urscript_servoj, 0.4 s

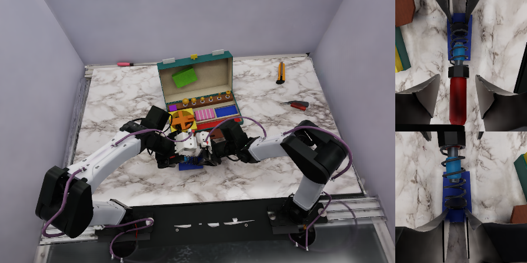R joints 41 102 39 25 -44 -30, 217 27 29, -4 89 -45, 100 4 -1, 22. L joints -30 79 51 -43 27 52, 212 124 86, 3 -54 -84, -100 -6 0, 60. Camera -127 40 890, 48 -1 -88, -5 -100 -2
servoj([0.7190, 1.7833, 0.6730, 0.4408, -0.7648, -0.5180]) # right
rq_move(192) # right
servoj([-0.5306, 1.3723, 0.8961, -0.7432, 0.4747, 0.9012]) # left
rq_move(86) # left

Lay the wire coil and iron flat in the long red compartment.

servoj([0.7170, 1.8010, 0.6555, 0.4778, -0.7568, -0.5118]) # right
rq_move(255) # right
servoj([-0.5357, 1.3864, 0.8686, -0.6808, 0.5144, 0.8966]) # left
rq_move(85) # left
